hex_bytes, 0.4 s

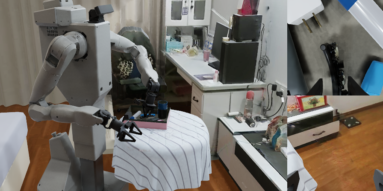R -36 758 1439, 87 36 -34, -36 0 -93, 89. L 18 843 1914, -23 97 -8, -34 -1 94, 29. Camera 876, 0 34 94, 100 0 0

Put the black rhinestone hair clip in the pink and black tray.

80080080080080080003A7E97EF84D80F7FD802823
